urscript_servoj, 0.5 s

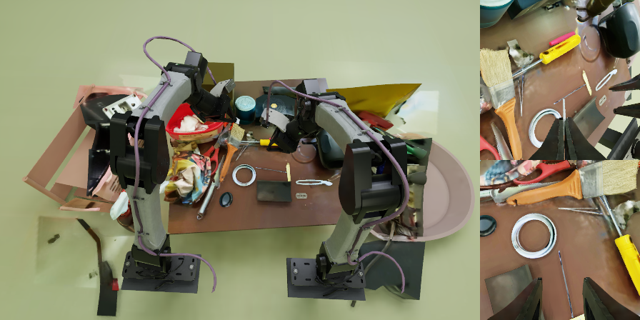R joints 11 104 79 -54 -32 -54, 348 -75 133, 5 55 -83, 93 -33 -17, 29. L joints -9 117 100 -60 41 5, 413 49 168, 6 -67 -74, -35 -71 61, 1. Camera -107 9 850, 48 1 -87, 4 -100 0
servoj([0.1842, 1.8215, 1.3718, -0.9419, -0.5639, -0.9469]) # right
rq_move(173) # right
servoj([-0.1644, 2.0419, 1.7455, -1.0437, 0.7090, 0.0792]) # left
rq_move(253) # left

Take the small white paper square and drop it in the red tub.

servoj([0.2336, 1.7085, 1.1160, -0.7517, -0.2006, -0.2220]) # right
rq_move(171) # right
servoj([-0.1848, 2.2104, 2.0175, -1.1821, 0.1977, 0.6229]) # left
rq_move(255) # left
